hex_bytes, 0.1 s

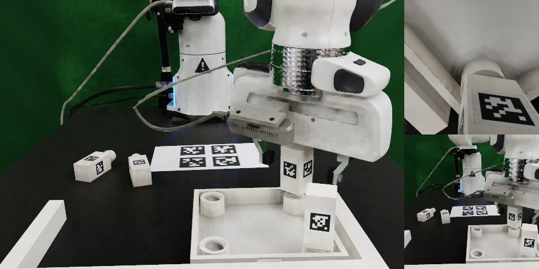R 119 208 491, -3 100 4, -79 -5 61, 79. Camera 283, -1 31 95, 100 3 0

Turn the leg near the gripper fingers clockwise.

8008008007FE80157A000
